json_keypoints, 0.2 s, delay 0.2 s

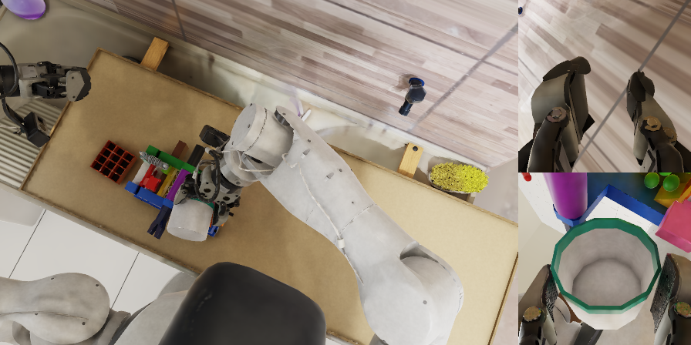R 251 161 165, -53 38 -76, 8 -87 -49, 77. L 388 461 208, 56 -72 -41, 49 69 -54, 27. Camera 189 1 1060, 19 8 -98, 40 -91 0
{"right": {"points": [315.3, 116.3, 255.9, 247.3, 203.7, 188.9, 255.0, 119.1, 141.3]}, "left": {"points": [320.9, 547.7, 257.7, 399.4, 477.7, 195.3, 376.4, 445.2, 220.7]}}

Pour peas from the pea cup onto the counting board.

{"right": {"points": [315.1, 116.5, 256.2, 248.8, 186.2, 179.2, 253.3, 137.0, 151.5]}, "left": {"points": [321.1, 547.7, 258.0, 400.2, 478.7, 194.8, 375.8, 444.2, 221.7]}}
